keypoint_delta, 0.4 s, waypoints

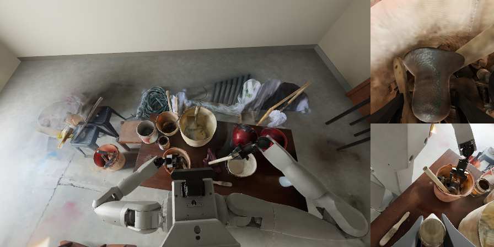R 280 905 246, -75 62 -25, -47 -22 85, 21. L -82 1311 325, 64 74 22, 9 21 -97, 59. Camera 1450, 0 88 47, 100 0 0

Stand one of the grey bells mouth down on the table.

R507460529542539521565558487 L504503499495488556506512441
